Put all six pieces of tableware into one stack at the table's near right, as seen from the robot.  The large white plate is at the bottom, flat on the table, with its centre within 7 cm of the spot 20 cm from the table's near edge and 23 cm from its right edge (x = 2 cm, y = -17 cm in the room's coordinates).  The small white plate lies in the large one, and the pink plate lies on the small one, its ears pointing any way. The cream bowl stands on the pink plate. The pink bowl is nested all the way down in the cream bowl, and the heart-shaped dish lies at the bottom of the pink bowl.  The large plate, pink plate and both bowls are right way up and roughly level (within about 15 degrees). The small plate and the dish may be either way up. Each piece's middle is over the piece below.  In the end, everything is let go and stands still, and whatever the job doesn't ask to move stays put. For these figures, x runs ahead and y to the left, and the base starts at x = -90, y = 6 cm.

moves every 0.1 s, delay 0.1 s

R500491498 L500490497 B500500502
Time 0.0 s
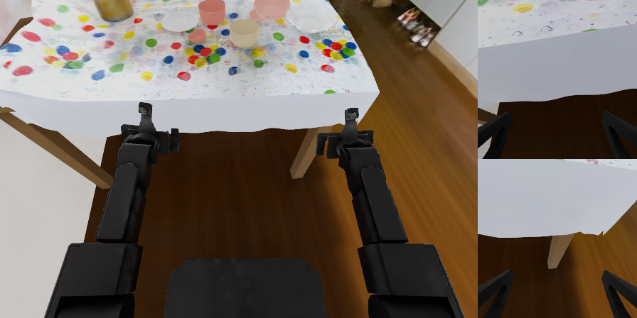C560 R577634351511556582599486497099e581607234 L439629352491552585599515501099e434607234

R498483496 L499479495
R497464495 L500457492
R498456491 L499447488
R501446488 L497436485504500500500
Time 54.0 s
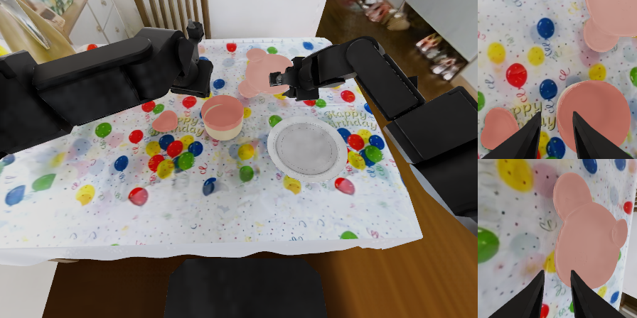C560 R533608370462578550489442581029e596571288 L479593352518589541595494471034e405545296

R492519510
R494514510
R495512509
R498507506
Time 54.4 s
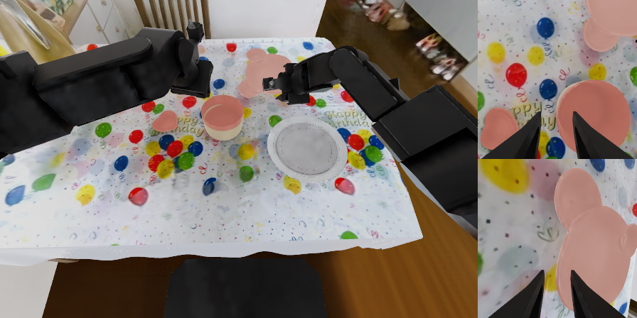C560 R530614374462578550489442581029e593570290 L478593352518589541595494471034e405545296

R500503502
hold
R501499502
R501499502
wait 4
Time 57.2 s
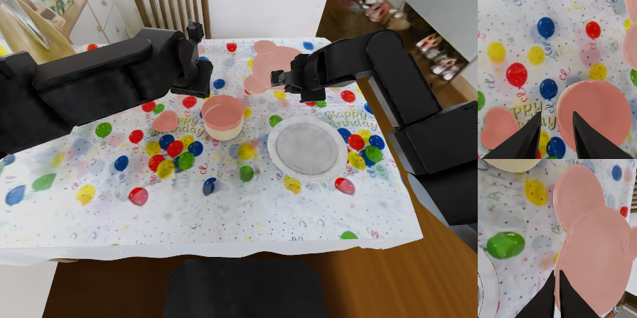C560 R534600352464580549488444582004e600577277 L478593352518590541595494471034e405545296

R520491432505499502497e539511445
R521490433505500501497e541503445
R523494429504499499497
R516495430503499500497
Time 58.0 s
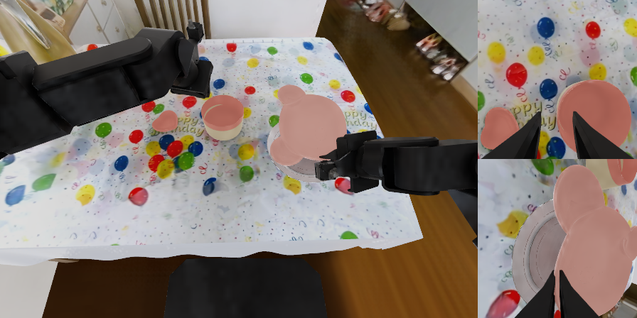C560 R546600305462576552489440579004e620582237 L478593352518590541595494471034e405545296

R504511490
R503506498
R503501499
R502500499
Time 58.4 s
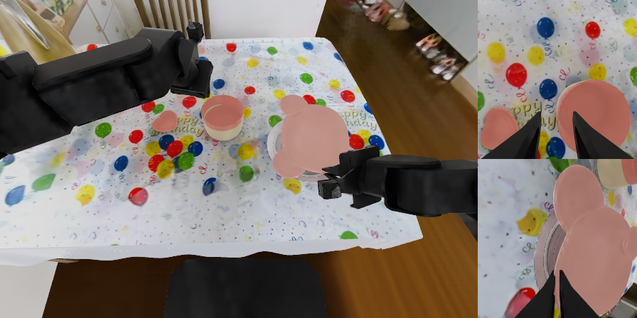C560 R547603302462576553488439578004e621583231 L478593352518590541595494471034e405545296

R502499499
R503499499
R503499499
R503499500
R502500499
R502499499
R502499499
R502499499
R502499499
R502499499
R502499499
R502499499
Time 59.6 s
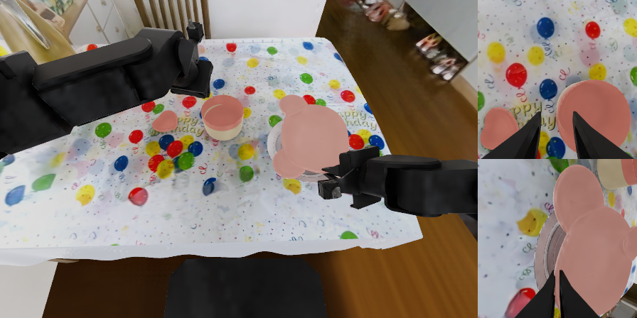C560 R547603302462576553488439578004e621583230 L478593352518590541595494471034e405545296

R502500499
hold
hold
hold
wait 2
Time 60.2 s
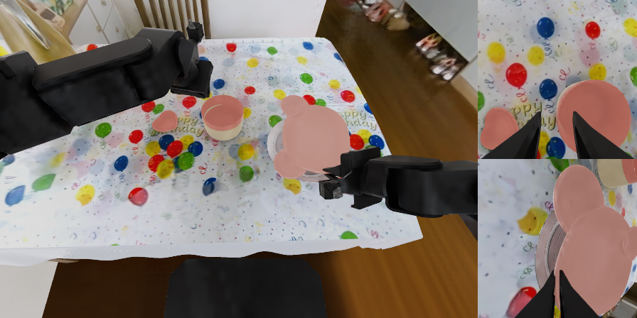C560 R548603302462576553489439579004e621583230 L478593352518590541595494471034e405545296

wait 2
R499506500499500499497
R498512500498500498497
R496515498497500498497
R495516497497500499497
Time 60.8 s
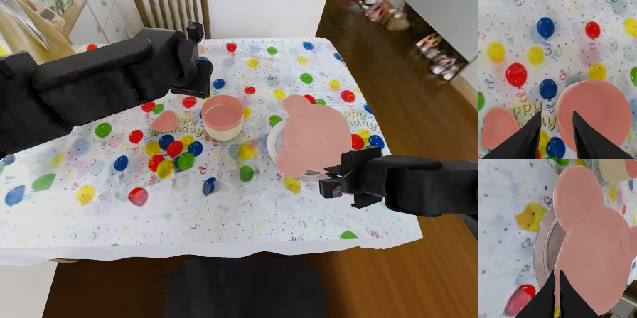C560 R549605303465577554489440579004e620583230 L478593352518590541595494471034e405545296

R495515497
R496514497
R495510497498499501515
R495506497498499501515
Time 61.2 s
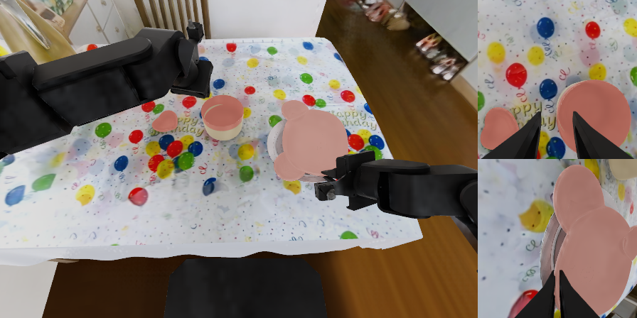C560 R548608303465577553488440579006e620584229 L478593352518590541595494471034e405545296

R496506497498499500512
R496505497
R496505497
R496505497
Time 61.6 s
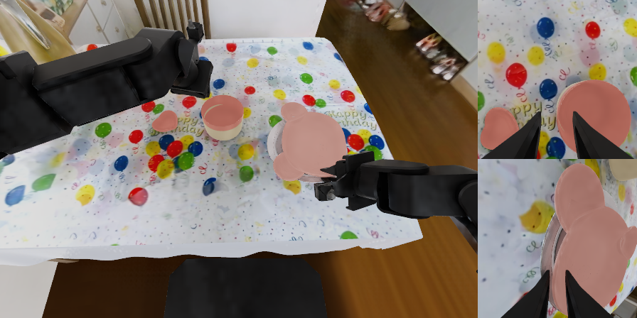C560 R548608303465577553488440579017e620584229 L478593352518590541595494471034e405545296

R496505497
R500497492
R504489487
R507478483
R513469484
R516468492501501501513
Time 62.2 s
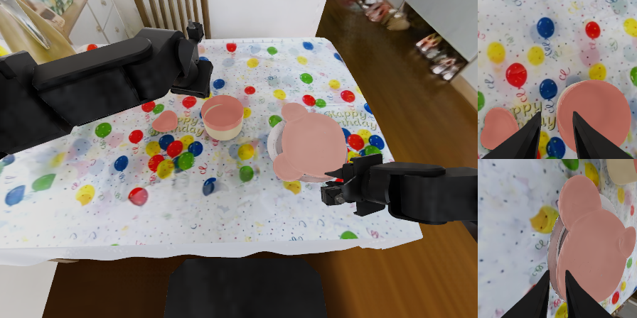C560 R550602297464579550489443581017e623580227 L478593352518590541595494471034e405545296

R516470497500501503513
R531481507497506509508
R543489516496510515500
R558499521491515518500
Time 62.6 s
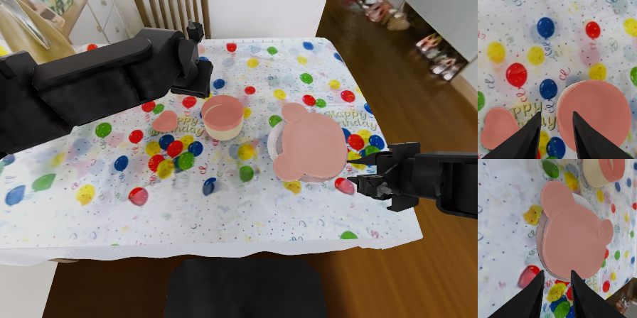C560 R559591299454572552502443582029e631571222 L478593352518590541595494471034e405545296

R563500524489516520500
R568500527490517520500 L501510499
R568500527490517520500 L502521499
R558502523490515518500 L503532498498501501500
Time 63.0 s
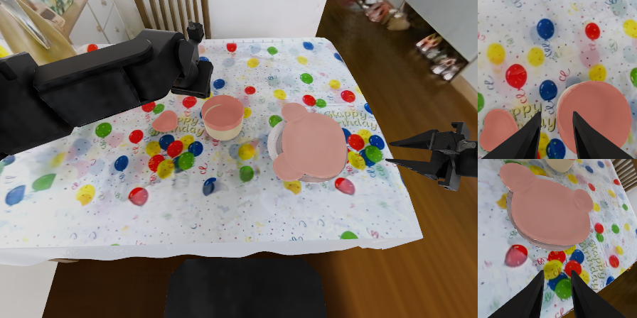C560 R580589307442562553534460585029e634564214 L479596352519589542595494471034e405547296

R551502520492513515500 L503534498
R536502513494509511500 L505527499
R528501511496507507500e506489504 L507523498
R514499506498503504500e505491503 L507513499
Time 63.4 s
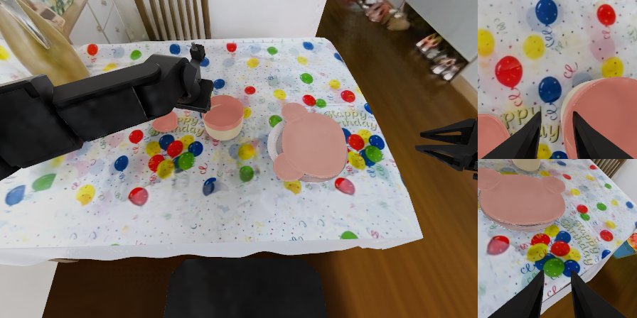C560 R594590312439556556550472582029e636561213 L478605352518590540596494471034e406551294

R507501502 L506506499
L506501500
L506501500
L506501500
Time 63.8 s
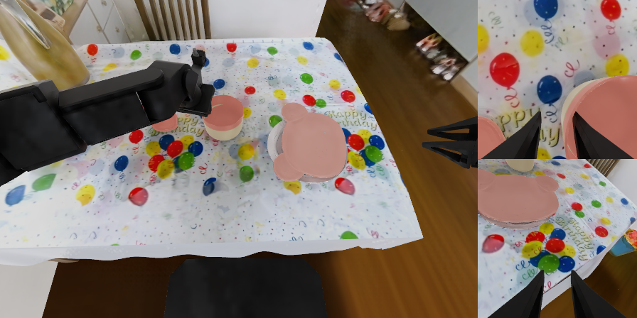C560 R597589313440556557552474581029e637559213 L478608352517590540596494471034e407552294

L506501500
L506501500
L505501499
L503500499
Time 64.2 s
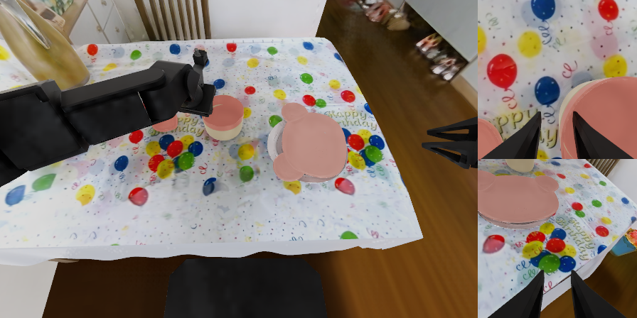C560 R597590313439556556552475581029e637559213 L479608352518590540595494470034e407553294

hold
hold
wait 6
L501500500500500500465
L500500500500500500465
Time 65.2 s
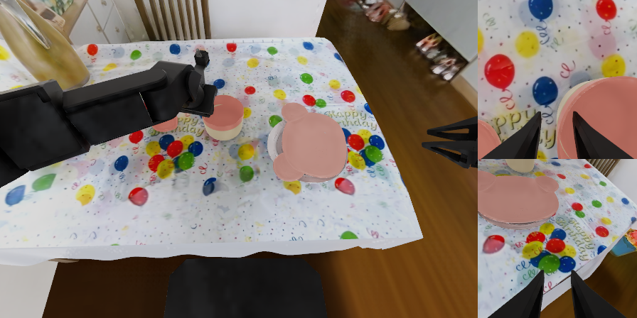C560 R597589313439556556552475581029e637559213 L479608351518590540595494470020e408553295

L500500500500500500480
L499500500500500500493
L499500500500500500493
L499500500500500500493
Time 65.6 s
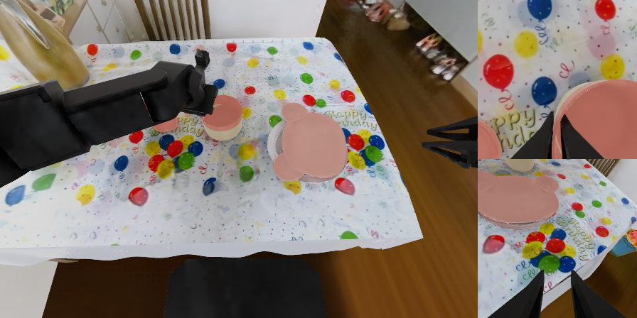C560 R597589313439556556552475581029e637559213 L480608351518590540595494470007e408553295

L500490500
L501480500
L504467500
L508454503
L519450502504502498493
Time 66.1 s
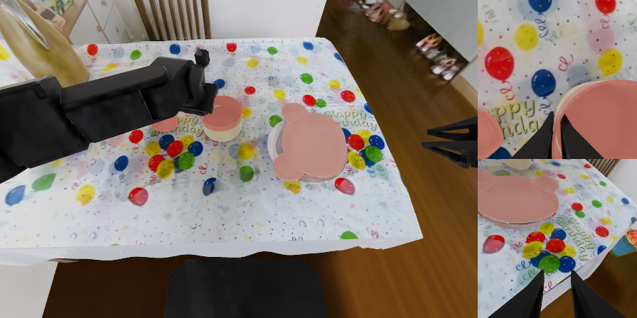C560 R597589313439556556552475581029e637559213 L480602349516592537596495471007e409550297

L528456497503503499493
L549468488503508499493
L561476484503510499493
L566485481502511499493
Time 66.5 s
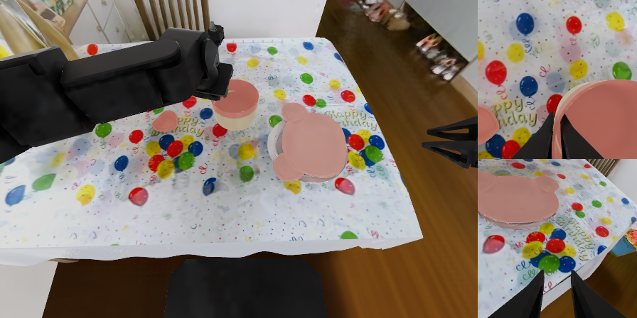C560 R597589313439556556552475581029e637559213 L495592345518591537594495466007e418545303

L564488482503511500493
L561489484503509501493
L561489485502509501493
L557490488502508501493
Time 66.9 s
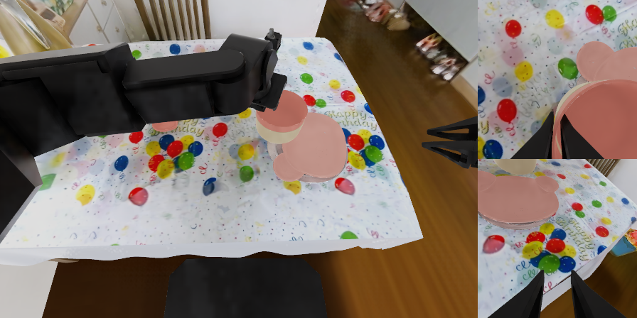C560 R597589313439556556552475581029e637559213 L521590335523591535588495452007e437545310

L550492491502506501493
L535499496502504501493
L524505500502502500493
L508512505
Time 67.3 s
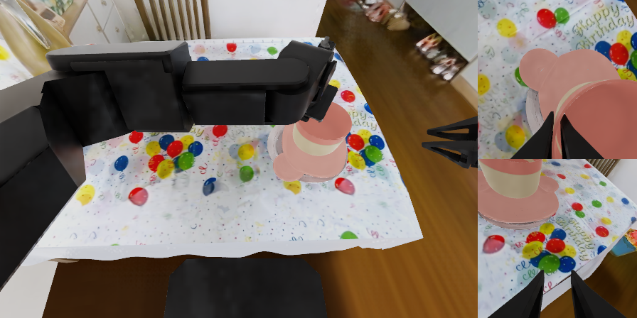C560 R597589313439556556552475581029e637559213 L537590331526590534584497446007e452545312

L500516505
L497514501
L497507500
L498500503
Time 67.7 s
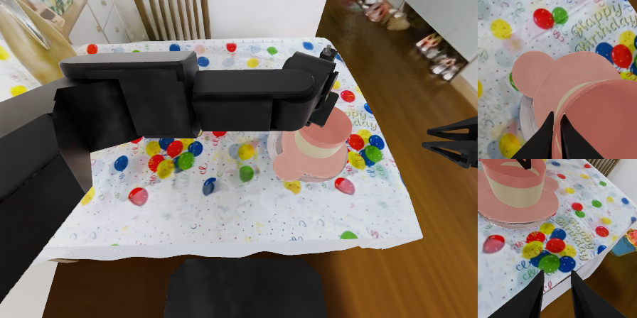C560 R597589313439556556552475581029e637559213 L538594331525590534584497446007e454547312

L498499504
L498499504
L498499504
L498499504
L498499504
L498499503
L498499502
L499499502
L499499502
L498499502
L498499501
L499499501
L500506503501500501493
L499513505
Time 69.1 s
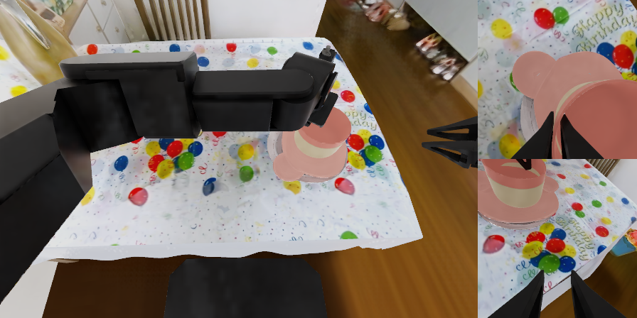C560 R597589313439556556552475581029e637559213 L538594332525590536584498446007e454548311

L498517503499499502493
L499518499
L500514499
L502512498
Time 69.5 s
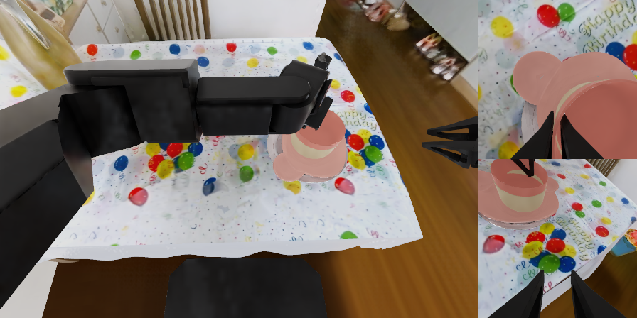C560 R597589313439556556552475581029e637559213 L537599334523590536585499447007e454550311

L502509497500500500521
L502505497500500500521
L502502496499500500517
L502502496
